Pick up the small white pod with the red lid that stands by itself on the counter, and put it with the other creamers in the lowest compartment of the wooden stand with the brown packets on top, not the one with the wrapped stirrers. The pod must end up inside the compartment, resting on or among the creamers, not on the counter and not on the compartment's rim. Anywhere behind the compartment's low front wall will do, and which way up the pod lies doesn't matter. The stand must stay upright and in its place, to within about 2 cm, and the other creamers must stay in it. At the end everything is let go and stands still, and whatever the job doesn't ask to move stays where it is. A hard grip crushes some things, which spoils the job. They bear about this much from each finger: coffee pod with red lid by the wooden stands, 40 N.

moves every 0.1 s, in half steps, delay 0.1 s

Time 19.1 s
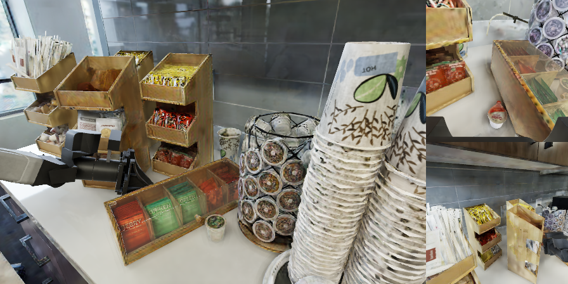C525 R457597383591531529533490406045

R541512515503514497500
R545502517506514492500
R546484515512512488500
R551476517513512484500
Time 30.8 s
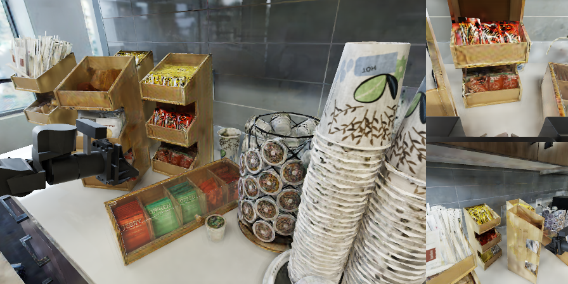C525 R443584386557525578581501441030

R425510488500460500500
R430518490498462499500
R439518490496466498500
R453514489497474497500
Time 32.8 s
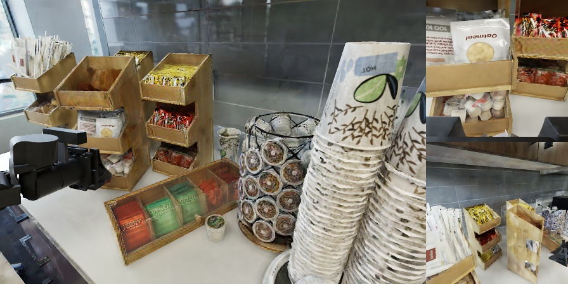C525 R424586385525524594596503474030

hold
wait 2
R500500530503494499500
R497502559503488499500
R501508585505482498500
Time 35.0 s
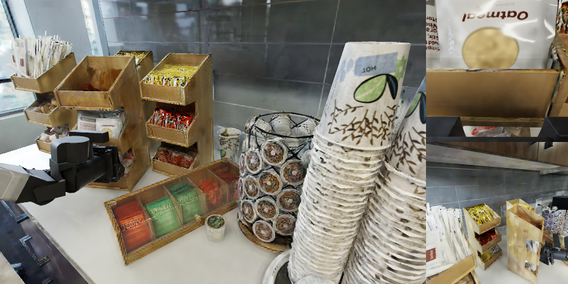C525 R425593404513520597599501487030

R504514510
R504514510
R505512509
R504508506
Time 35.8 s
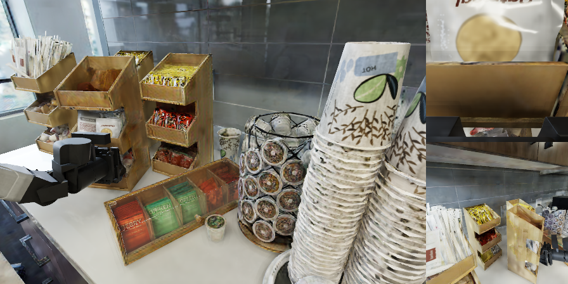C525 R425595405514521597599501486030

hold
hold
hold
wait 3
R502496501500500500514
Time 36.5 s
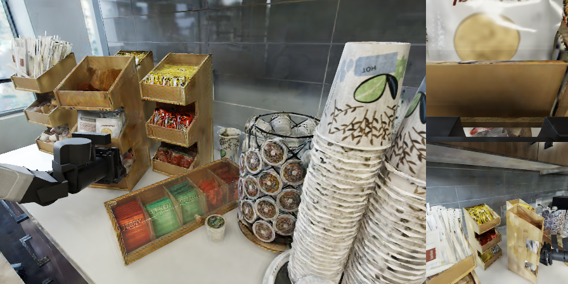C525 R425595405514521597599501485030

R502498501500498500509
R500498500500498500506
hold
R496504498
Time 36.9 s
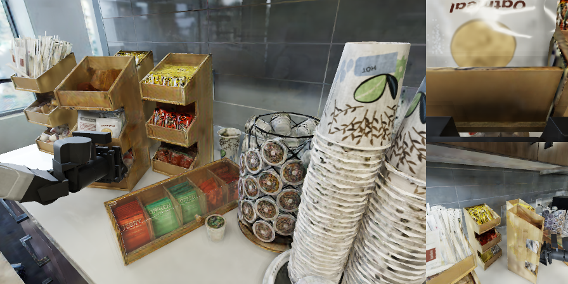C525 R426595406515521597599501484037

R496504498
R496504498
R496504498
R498486490
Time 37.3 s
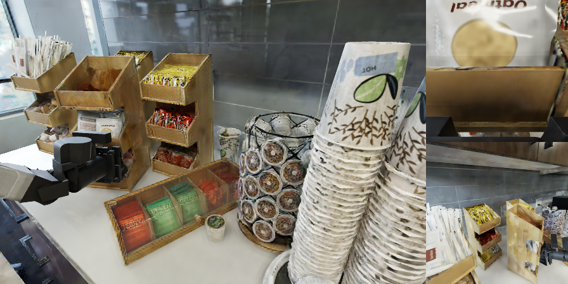C525 R426595406515521597599501485038

R501468481
R495446455
R490424426
R485406402504500495500
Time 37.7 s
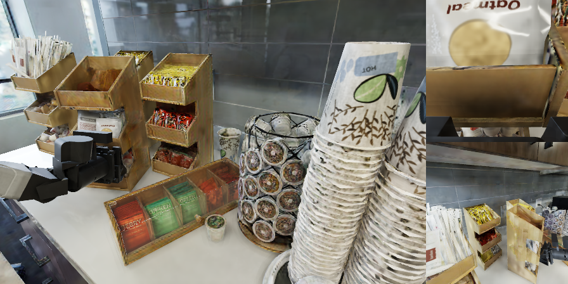C525 R426593403513523596599504485038

R478410391504500495500
R479454420
R480498455495496502500
R482528481491494505500
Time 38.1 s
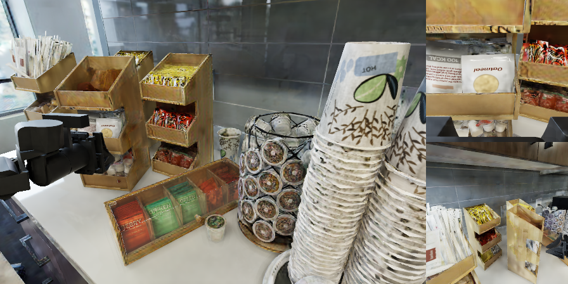C525 R426576389517516597599500483038

R485532489491496505500
R489526491493498501500
R492522492493498501500
R495518491
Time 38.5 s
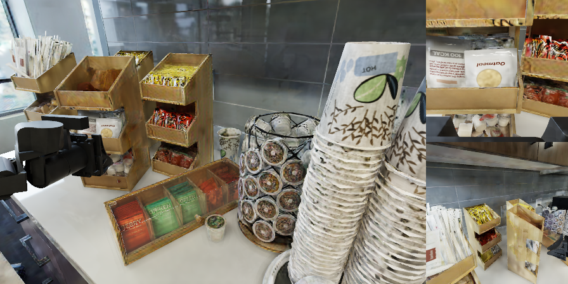C525 R424578388515519597599502485038

R496510494
R497504497
hold
R500494500
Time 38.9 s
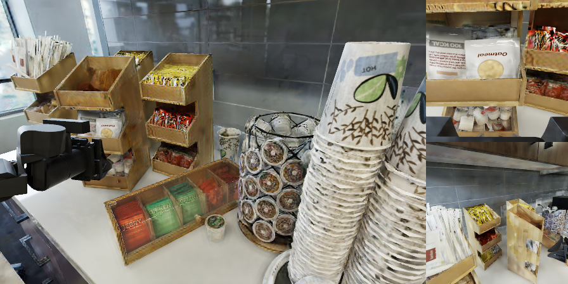C525 R423581388514522597599503486038

R501492498
R500492500
R500492500
R500492500
R503494499
R502496501
hold
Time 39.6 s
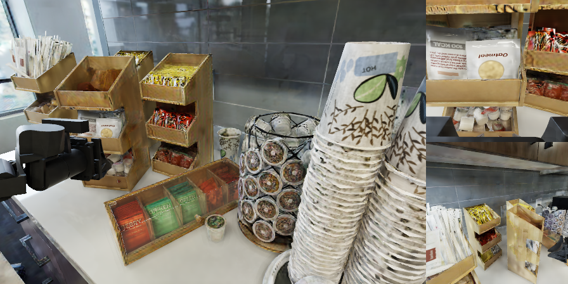C525 R423580388514522597599502486038

hold
hold
hold
hold
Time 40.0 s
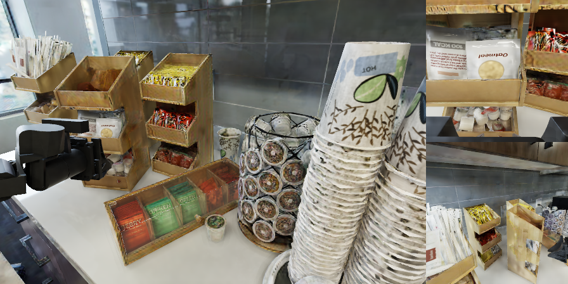C525 R423580388514522597599502486038

hold
hold
hold
hold
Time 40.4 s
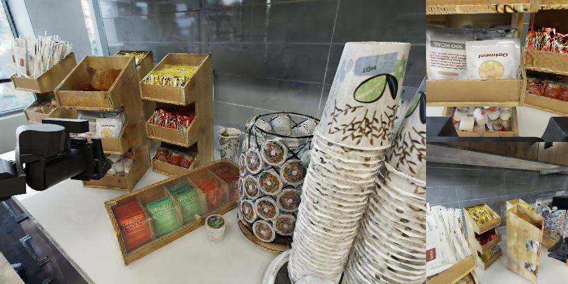C525 R423580388514522597599502486038

hold
hold
hold
hold
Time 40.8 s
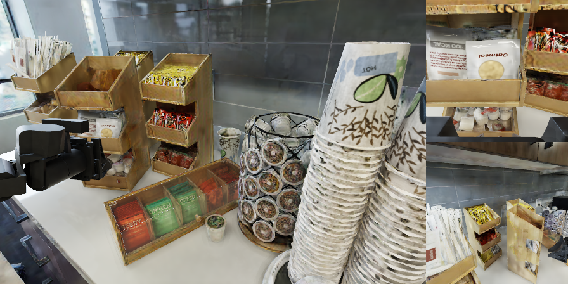C525 R423580388514522597599502486038

done
